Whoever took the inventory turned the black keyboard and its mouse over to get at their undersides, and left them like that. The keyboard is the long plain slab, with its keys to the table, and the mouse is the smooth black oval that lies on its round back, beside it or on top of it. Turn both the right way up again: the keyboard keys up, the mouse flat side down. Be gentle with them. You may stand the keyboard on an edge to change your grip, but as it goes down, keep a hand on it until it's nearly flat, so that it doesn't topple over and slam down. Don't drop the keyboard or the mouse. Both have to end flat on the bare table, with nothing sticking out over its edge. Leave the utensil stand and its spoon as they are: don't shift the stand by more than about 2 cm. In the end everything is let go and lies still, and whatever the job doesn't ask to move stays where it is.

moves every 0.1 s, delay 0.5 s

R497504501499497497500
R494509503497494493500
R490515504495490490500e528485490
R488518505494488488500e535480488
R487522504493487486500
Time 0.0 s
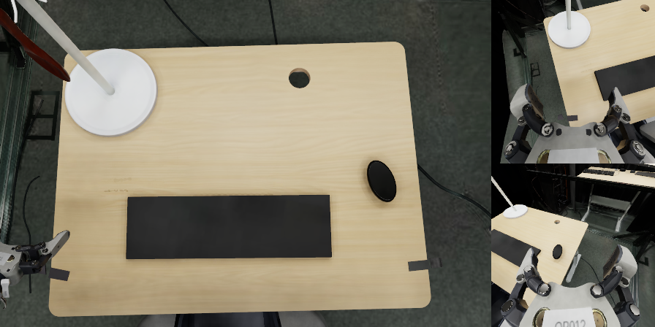C579 R598652268460525588591501541126e578674163 L404676263521559578597497477126e390645136

R487521505494487486500
R488520505494487487500e538470494
R487519505493487487500e547457490
R487523502492487486500
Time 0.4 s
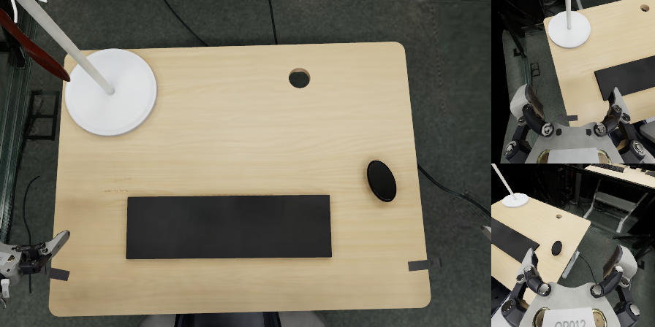C579 R595656270454535582585492552126e585670161 L404676263521559578597497477126e390645136

R487523503493487486500
R488523503493487486500
R488522503493487486500
R488521503493487487500
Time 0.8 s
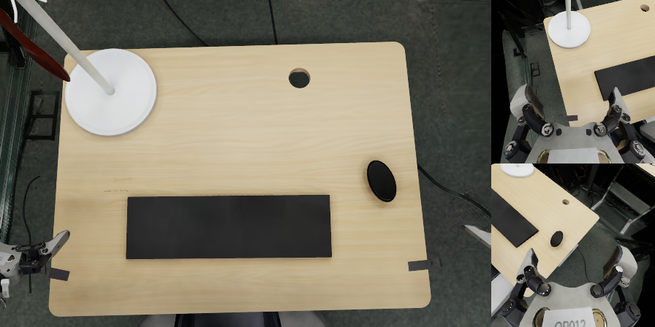C579 R590663273448550569571481567126e599659160 L404676263521559578597497477126e390645136

R488521503493487487500
R488521503493487486500
R488519505494487486500
R489518505495488486500e513439537
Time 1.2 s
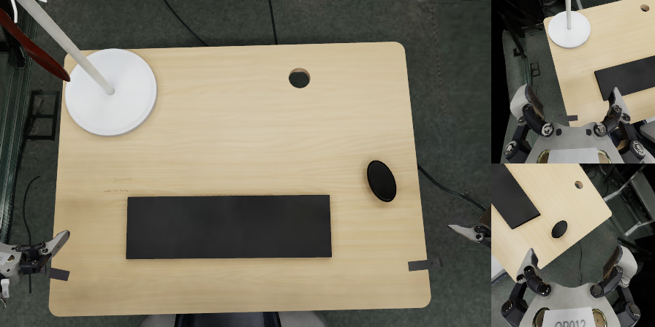C579 R585671275449566555553475581126e613642164 L404676263521559578597497477126e390645136

R491519504494488486500e506424544
R489522501492486485500
R494522501493487485500
R492522502493487485500
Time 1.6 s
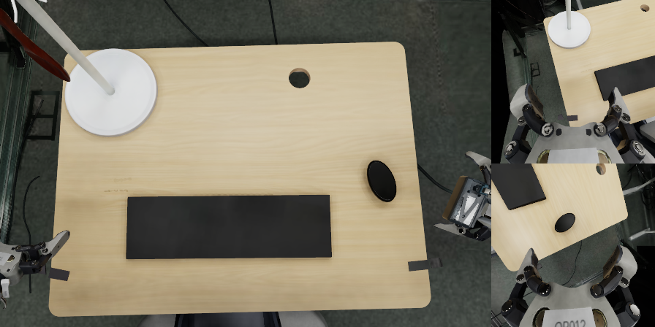C579 R580679277454580539532474591126e619625175 L404676263521559578597497477126e390645136

R490522503493487486500
R488519505494487486500
R489520505494488486500e466478546
R490518504495489488500e465482541
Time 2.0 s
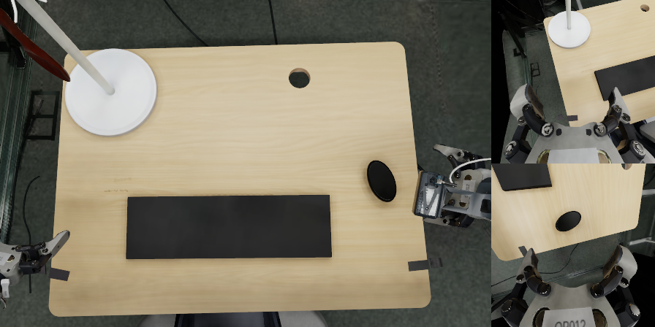C579 R575685279464590525511477597126e619600194 L404676263521559578597497477126e390645136

R493515502495490489500
R495513501496492491500
R496508502498495495500
R497506502498496496500
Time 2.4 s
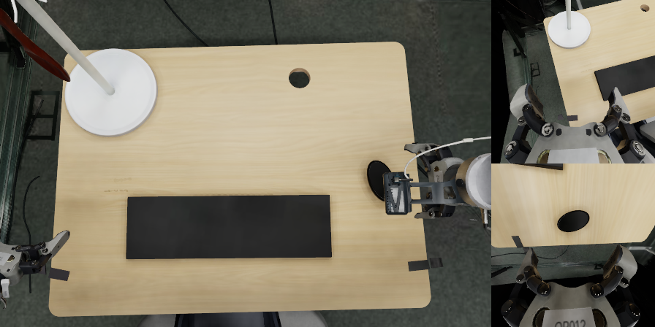C579 R571693281480597512489486598126e609589212 L404676263521559578597497477126e390645136

R497506502498496496500e480492514
R496506502499496496500e477491515
R499506501498496495500
R498505502498496495500
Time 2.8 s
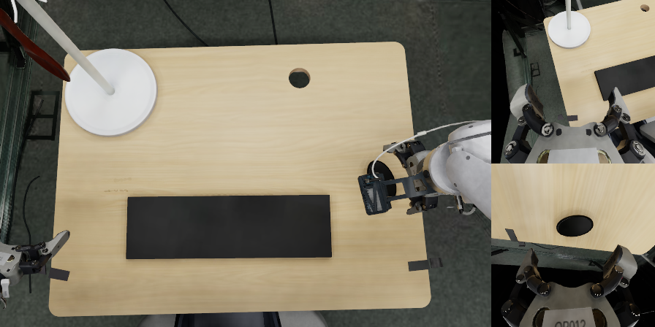C579 R568698282491600504476494597126e598584224 L404676263521559578597497477126e390645136

R497506501498496495500
R497504501499498497500
R498502500e490495505
Re492495503
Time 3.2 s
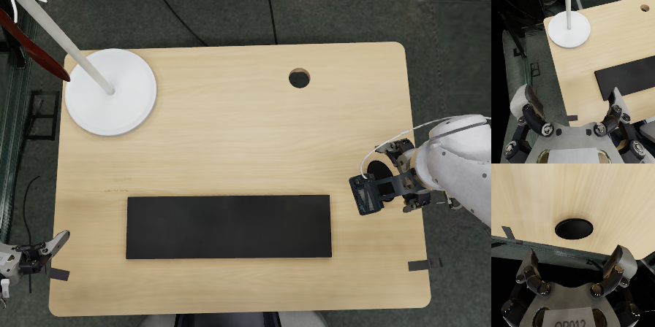C579 R567699283496600502471497596126e593583228 L404676263521559578597497477126e390645136

R502500500
hold
hold
hold
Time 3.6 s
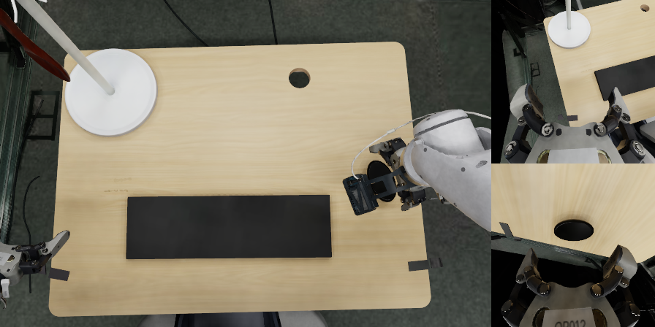C579 R566701284500600500468500595126e589583231 L404676263521559578597497477126e390645136

R500510501
R500520502500499501500
R500525499499498500494
R500522499499499500494
R499518499500499500495
R500513500e490504507
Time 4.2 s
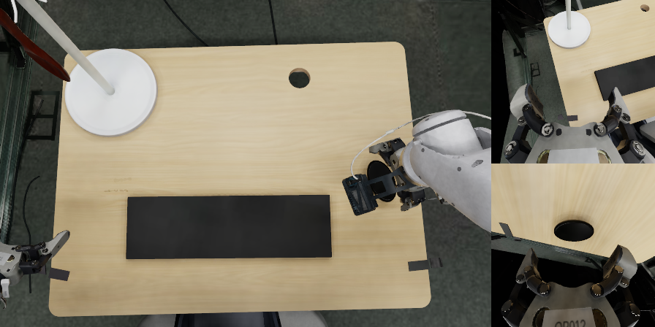C579 R566702284500600501468499595126e587583232 L404676263521559578597497477126e390645136

R500511499e488502507
R502510499
R502510498
R500508498
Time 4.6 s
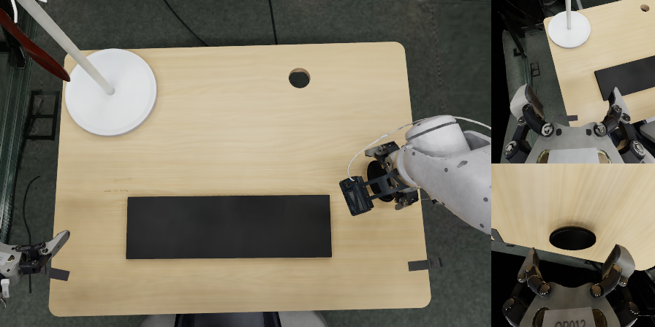C579 R567711284500600500467500594121e586588235 L404676263521559578597497477126e390645136

R500508499
R500508499
R500507499e492502505
R499504499499500500494e492500504
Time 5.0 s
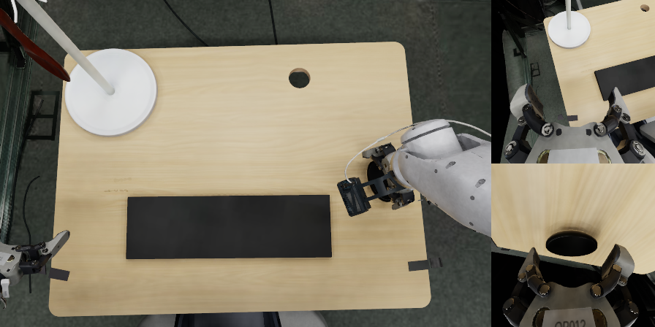C579 R566714284500600501466499594121e583589237 L404676263521559578597497477126e390645136

R501502499499500500494
R501501499500500500488
R501501499500500500488
R502501499500500499488
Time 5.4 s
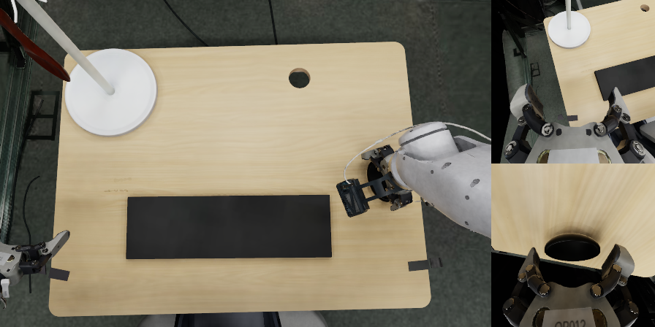C579 R566717284500600501467499594121e582591238 L404676263521559578597497477126e390645136

R502501499500500499488
R501501499500500500488
R500501500500500500488
R500500500500500500488
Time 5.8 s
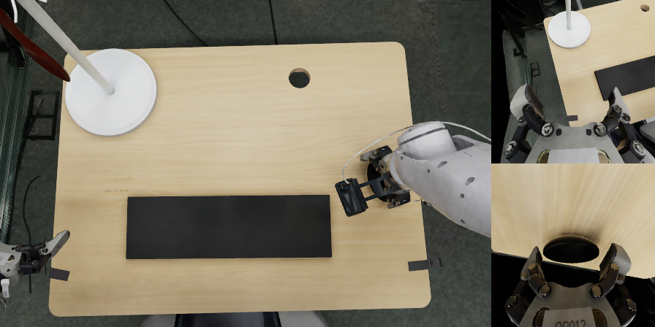C579 R566717284500600500467499594108e581591238 L404676263521559578597497477126e390645136

R500500499500500500494
R500500500500500500494
R500500500499500500494
R500500500499500500504
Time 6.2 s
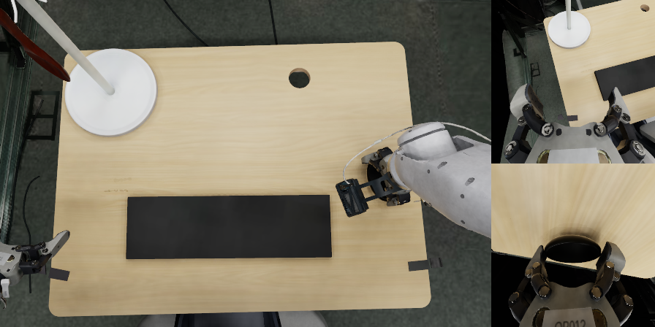C579 R566717284500600500467500594099e581591238 L404676263521559578597497477126e390645136

hold
hold
hold
R499487500 L507498500500502497460
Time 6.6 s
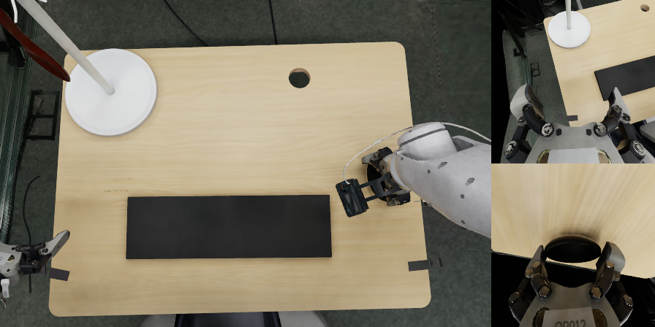C579 R567717284500600500467500594099e581591238 L404676263521559578597497477126e390645136

R499474500 L515496501499504494460
R490466501502499505500 L521493502499506491470
R483467499503499510500 L524492502499507490489
R485477498502499509500 L516495501499505493500
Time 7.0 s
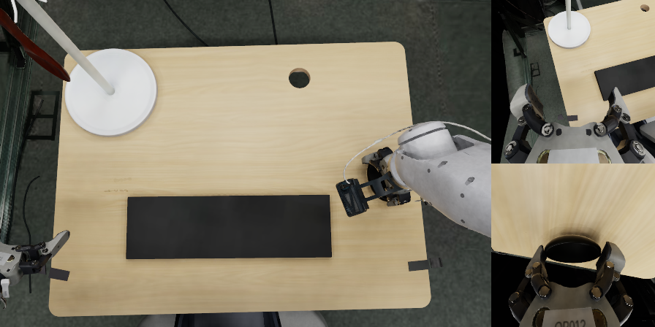C579 R567717284500600500467500594099e581589238 L404676263521559578597497477126e390645136

R481480498502499511500 L517495502499505493500
R473479496502498514500 L523493502499507490500
R479483497502498511500 L518495502500505493500
R478482498503498512500 L516495502499505493500
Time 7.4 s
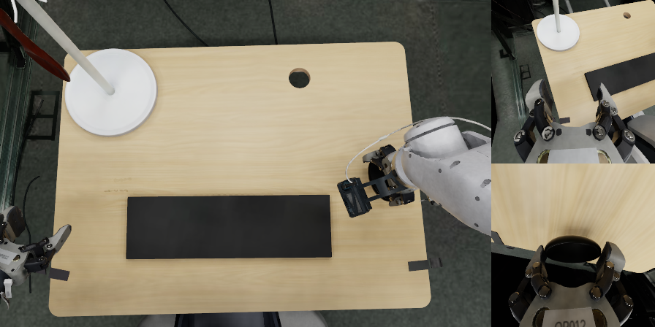C579 R563707283494600500465498594099e584584235 L412674263534557575594484469086e389646138

R473479496503498515500 L523493501499507490500
R478483497502498511500 L517495502500505493500
R478483497502498511500 L518496501499505493500
R472479496503498515500 L523493501498507490500
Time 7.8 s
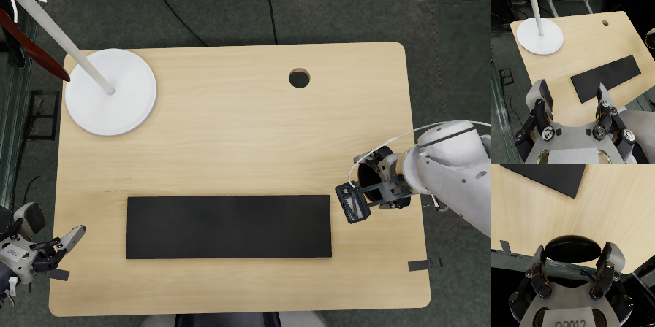C579 R555700281478598502464490593099e590581229 L420671264546553571589474462086e388647141

R479482497502498512500 L517495501499505493500
R479482497502498512500 L517496502500505493500
R473479497503498515500 L523493501499507490500
R478483497502498511500 L518495502499505493500
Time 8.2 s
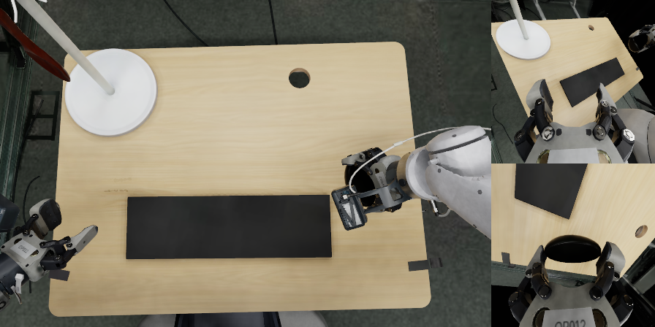C579 R545694279462592504464481591099e594580225 L428669264558548566582462456086e387648144

R478483496502498511500 L518495502499505493500
R473479496503498515500e513511492 L523493501499507490500
R479483496502498511500e511510494 L517495501499505493500
R478484495501498512500 L517496501499505493500
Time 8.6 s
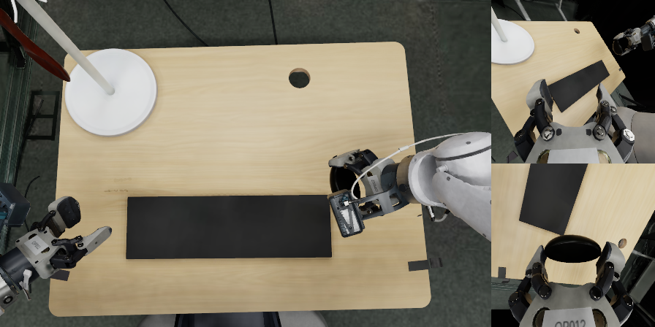C579 R535687278444583506466471590099e599582222 L437666264569540560571451450086e386650148

R472479494502497515500 L523493501499507490500
R480485495501498511500 L518495502499505493500
R479484495501498511500 L519495502499505493500
R473480495502498515500 L524493501499506490500
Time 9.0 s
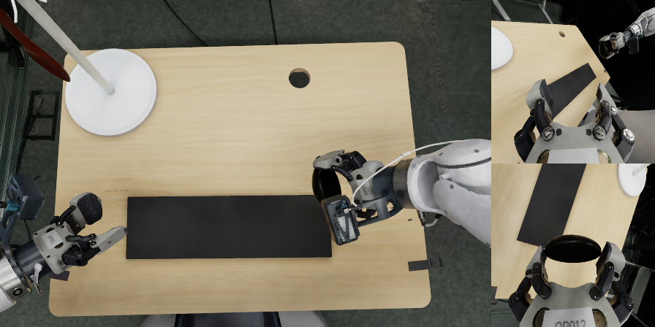C579 R526680276432573506469463588099e602584220 L444663264577533554562443446086e386652153

R479484495502498512500 L518495501499505492500
R479485494501498511500 L518495501499505492500
R473480494502498515500 L523493502499507490500
R478484495502498512500 L519495501499506492500
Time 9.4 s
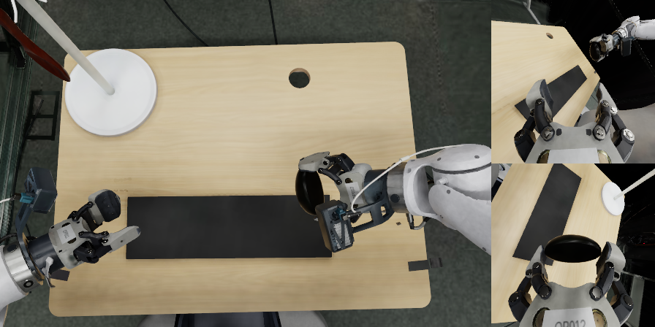C579 R517674274420560505473456586099e604588219 L452661265585524547550436442086e387654158

R480485494501498511500 L519494502499505492500
R474480494502497515500 L523492501499506490500
R479484495501498511500 L519495501499505492500
R480486495501498510500 L517495501499505493500
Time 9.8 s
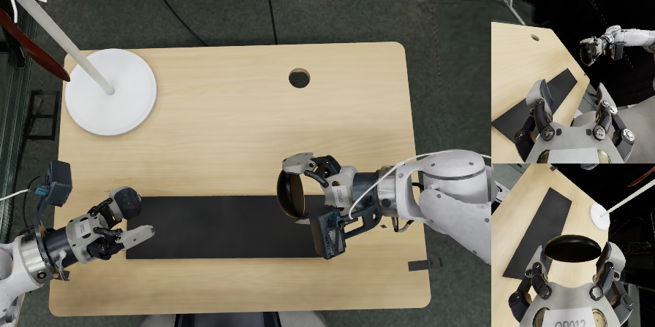C579 R507666272410543505480448583099e604591221 L461658265591513539536429440086e389657162

R478483496502498512500 L519494501499506492500
R479485494501498511500 L519494501500505492500
R488491498501499506500 L511497501500503495500
R490492498501499506500e490496509 L509498501499502496500
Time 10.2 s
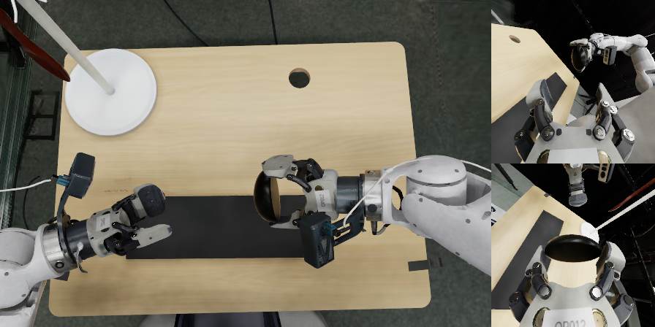C579 R498661270404527503486444582099e603595223 L468655265595503532523425439086e392660168

R489491498501499507500e488495510 L509497501499503496500
R491494497501498505500 L510497500500503496500
R493494499501499504500 L508498501500502497500
R493494500500499503500 L507498501499502497500
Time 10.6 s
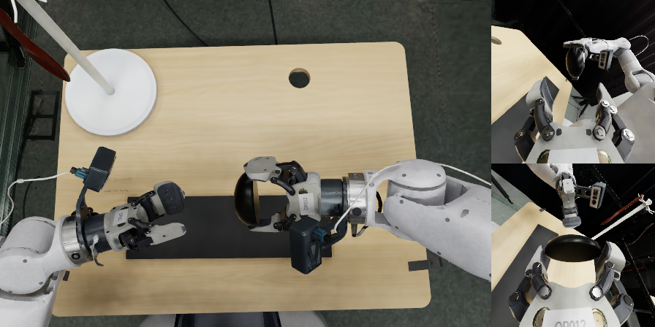C579 R491655269401514501492441580099e600597226 L474653265596494526512422438086e396662172

R494494499500499503500e491494506 L505498500
R495494499501500503500e490492506 L505499500500501498500
R496496499501500502500 L505499500
R495495499500499503500 L505498501500502498500
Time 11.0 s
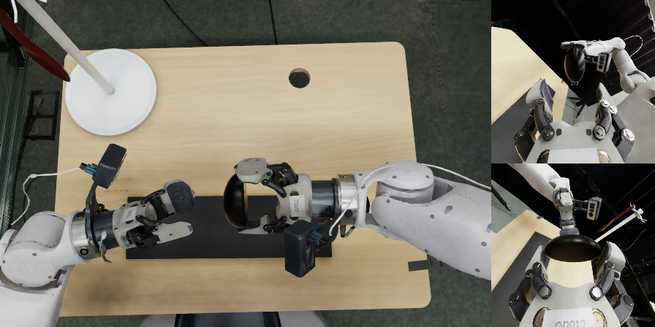C579 R487653268400506500496439579099e597597229 L478652265597489523506422438086e398663174

R496495499 L504498501
R497497500e494495504 L502500500
R499498501e495495503 L501500500
hold
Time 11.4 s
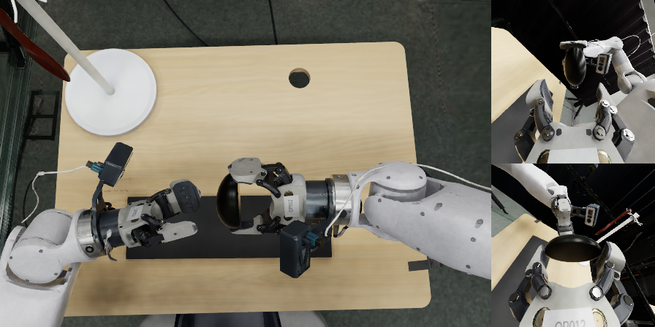C579 R485651267400502499498439579099e594596231 L480651265597486521502421439086e399664176

R501498501
R500498501
R500498501
hold
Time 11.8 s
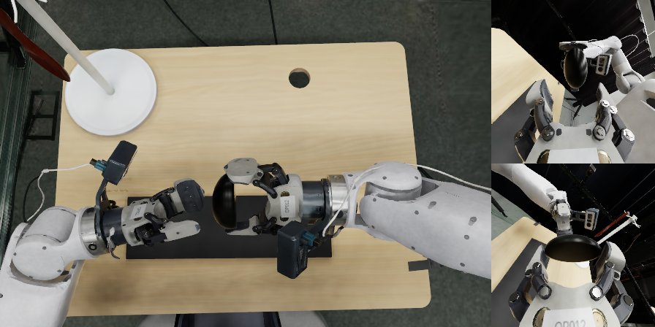C579 R484650267400501498498439579099e593595232 L480651265597485520501421438086e400664176

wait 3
L505499501500500500494
L510499502500500500494
L514497503500500499491
L515497503500500499493
L513497503
L507498502
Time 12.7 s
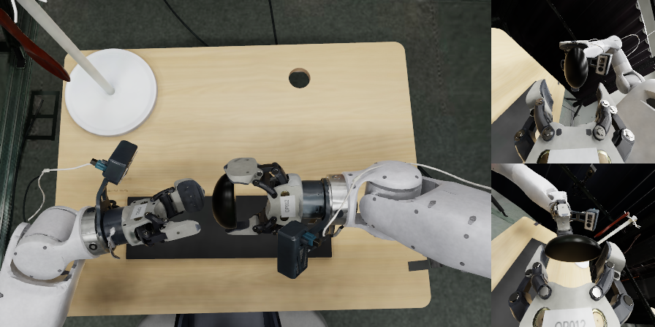C579 R484650267400501498498439579099e593595232 L481651265597486520501421439084e400664177

L505498502
L506499502
L507499502
L506499502
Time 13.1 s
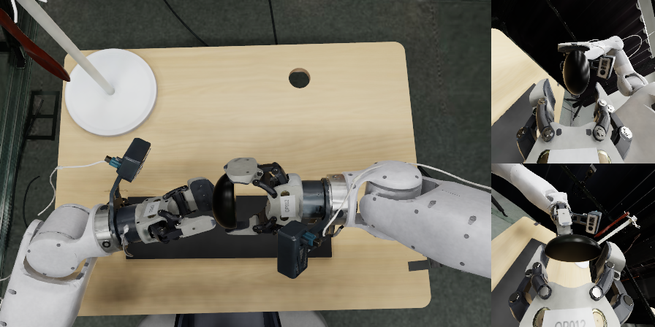C579 R484650267400501499499439579099e593595232 L487650266597485520500421439075e403665178

L505498502
L505498502
L505499502
L503499501500500500494
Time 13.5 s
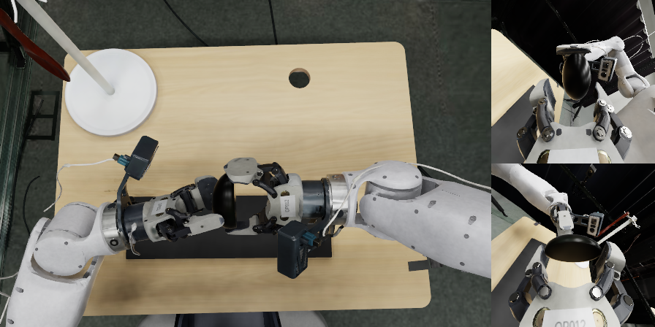C579 R484650267400501499499439579099e593595232 L489650267597485520500421438075e405666179

L500500500500500500494
L499500500500499500488
L500500500500499500488
L500500500500500500488
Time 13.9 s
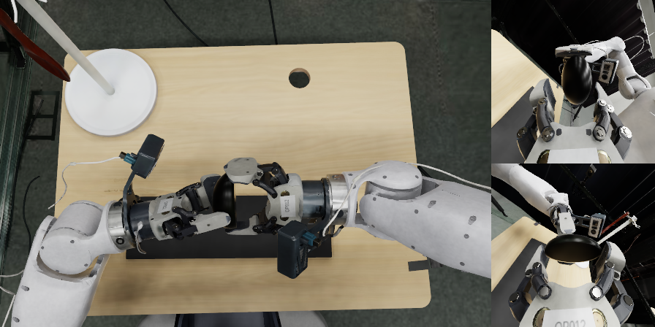C579 R484650267400501499499439579099e593595232 L491649267597485520500421438075e406666180

L499500500500500500488
L499501501500500500488
R499499498 L500502501500500501488
R499499498 L499502501499499501488
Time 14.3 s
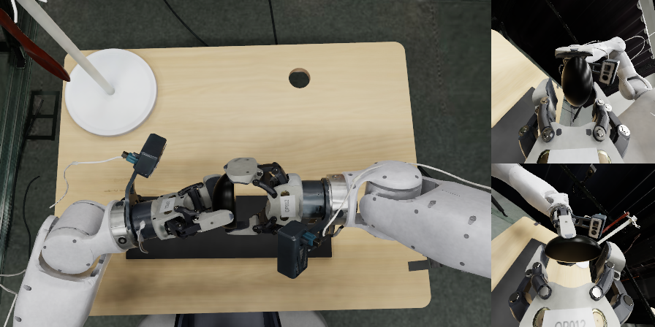C579 R484650267400501499499439579099e593595232 L491649267597485520500421438063e406667180

R499499498 L499502501499499501494
R499499498 L499502501500500500494
R499499498 L500502501500500500494
R500499498 L500502501500500501504
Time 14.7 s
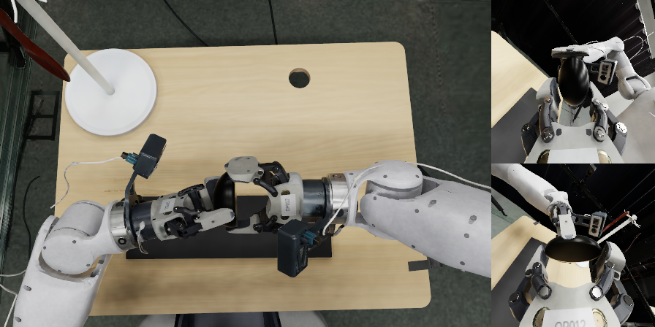C579 R484650268400501499499439579099e593595232 L492649267597484519500421438055e406667180

L500502501
R499499498 L500502501
R499499498 L499502501
R499499498 L499502501
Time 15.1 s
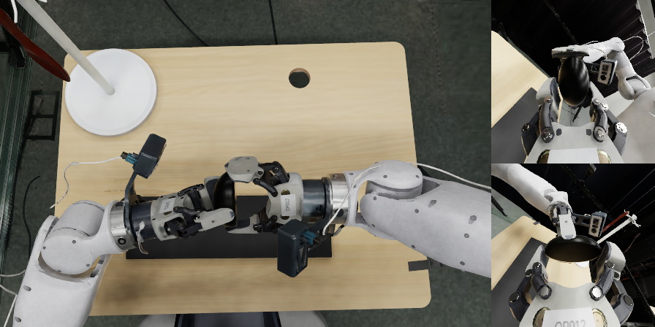C579 R484650268400501499499439579099e593595232 L491649267597484520500421438054e406667180

R499499498 L500502501
R499499498 L500502501
R499499498500499501518 L499502501
R499500498500499501518 L499502501
R500502500500500500512
R501503501
R501502501
R501502501
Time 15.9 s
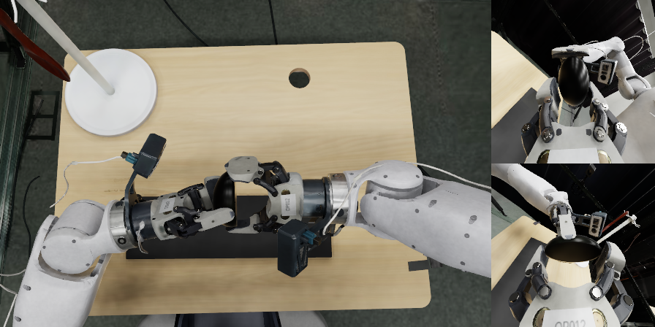C579 R484649267400500498499439579103e593595232 L491649267597485520500421438054e406666181

hold
R514501501500501500511 L489501501
R528501501500500500511 L478503502499499501500
R527503503494503499491 L480513510498497509500
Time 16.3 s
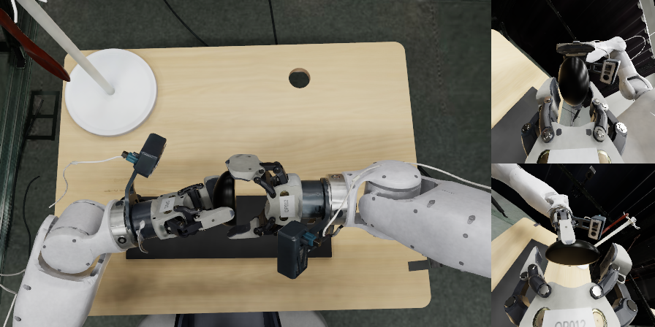C579 R484649267400500498499439579115e593595232 L491650268597486520501421438054e406666180

R519505505488506498488 L490521515497497515500
R512505502485506498490 L496521518497498517500
R509506501484506497500e505493494 L498521519497498517500
R508506501483506497500e504493494 L498523519497497518500
R507507501483506497500 L498523519497497518500
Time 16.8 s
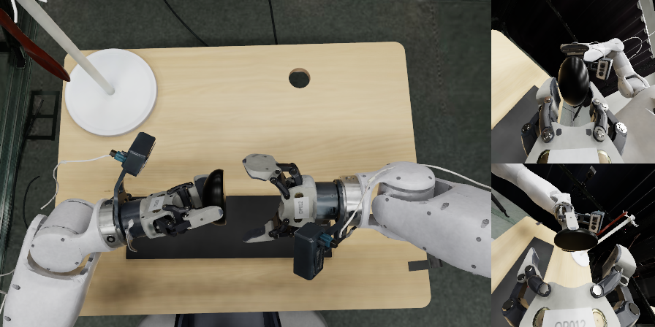C579 R492651267400500500500441581120e596595229 L485652269597491521506420440054e403665182

R507507502483507498500 L498522518497498517500
R508507501483507498500 L499522519497498517500
R508508501483506498500 L499523519497498517500
R508507501483506498500 L499523519497498517500
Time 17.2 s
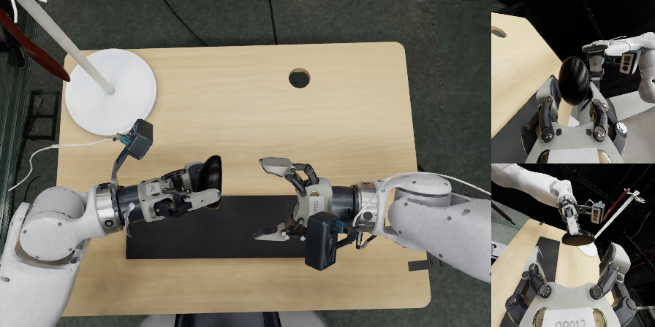C579 R496654268401506509507465594111e600593226 L484663278594520526532423445054e400662188

R508508502483507497500 L499523519497498518500
R508508501483507497500 L500522519497498517500
R508508501483506498500 L501522519497498517500
R508508501484506498500 L500523518497497517500
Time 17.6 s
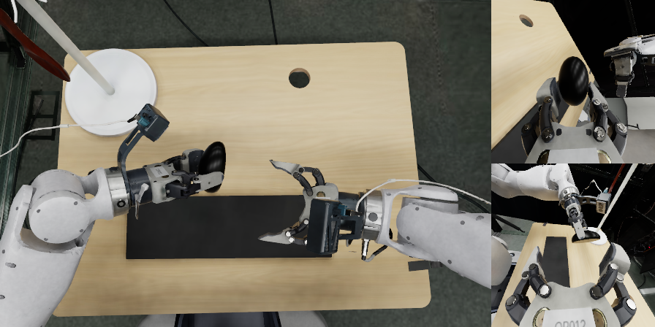C579 R499658269402511516514487598111e602592223 L483672285586542528550430449054e400660196

R509509502484506498500e506499493 L501522518497498517500
R509509501483506498500e506499493 L500523518496498517500
R509508503483507498500 L500522519496498517500
R508508502483507498500 L500522519497498518500
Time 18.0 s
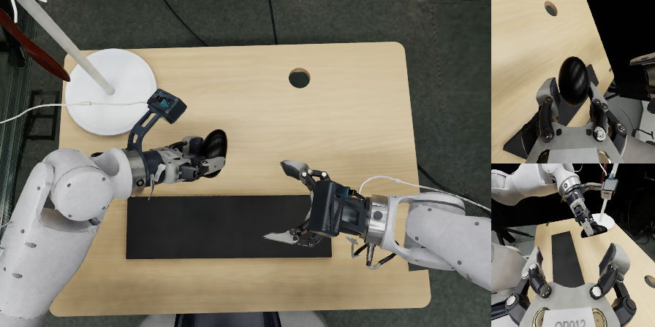C579 R502662269404520521524512596111e604591221 L481682293571564529569444454054e402656206

R509510501484506497500 L500523519497498518500e518480530
R510511501484505497500 L501523518496498517500e522478530
R510511502483506497500 L498524520497497518500
R511511503483507497500 L498524519497497518500
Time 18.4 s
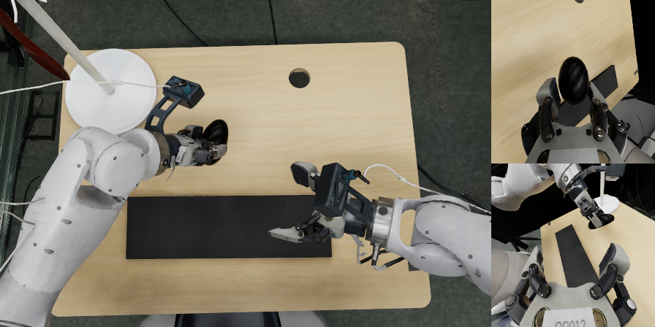C579 R506666270407528524534535588111e604590219 L480692301551581528583461460054e408652217

R511511502484506497500e499497500 L499525516496498517500
R512513503484506497500e499499501 L499526514496498515500
R512512504484507498500 L499529508498499509500
R513514503483506498500 L499532503500500503500
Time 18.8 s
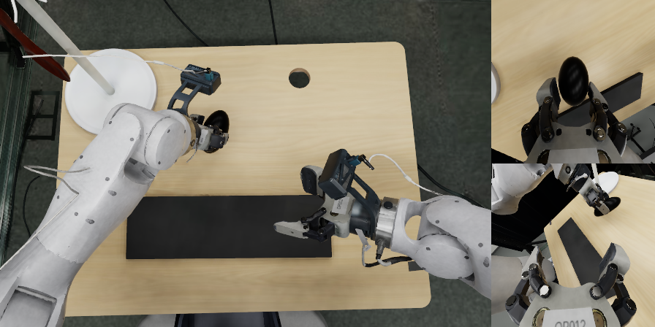C579 R510671270411538525543554572111e604587219 L479701309528593526592482465054e418644228

R514516503483506497500 L498522499
R516519504484506497500 L499510497
R517521503483506497500 L502502499
R518522503483507497500 L502501499
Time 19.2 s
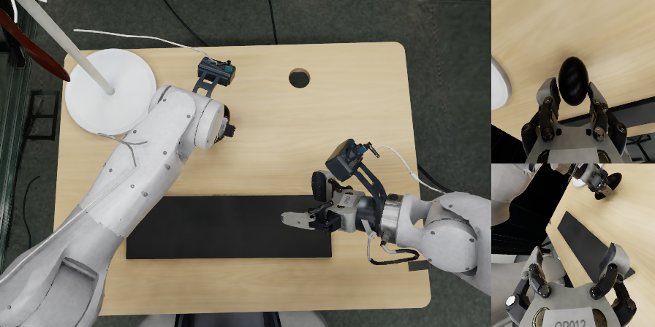C579 R514676271414547522551568552111e602585220 L479712315509597523594499467054e431639234

R520524504484506497500e500512506 L502501500
R520524504485505497500e501515505
R515517505490505498500
R508515504495503499500
